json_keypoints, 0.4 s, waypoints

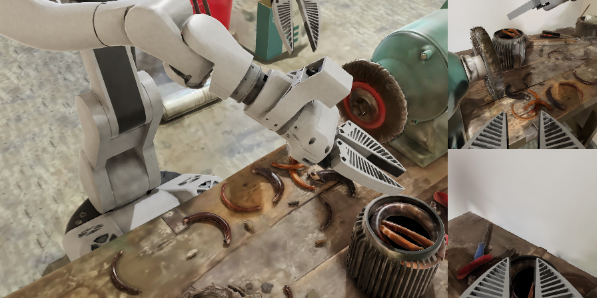R 792 24 198, 67 54 -50, 62 -78 -1, 29. L 430 174 180, 74 -37 -56, -45 -89 0, 39. Base. Camera 1091 -494 770, -59 43 -69, 59 81 0
{"right": {"points": [710.7, -41.5, 257.9, 776.3, 42.9, 198.0, 806.9, 4.4, 197.6]}, "left": {"points": [341.6, 218.9, 247.8, 416.9, 147.8, 180.4, 443.4, 200.4, 180.2]}, "base": [0.0, 0.0, 0.000]}

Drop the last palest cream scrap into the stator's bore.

{"right": {"points": [709.5, -72.6, 284.8, 767.5, 15.3, 221.9, 802.2, -22.0, 222.4]}, "left": {"points": [341.1, 219.1, 246.1, 417.3, 147.8, 179.6, 444.1, 201.7, 179.8]}}
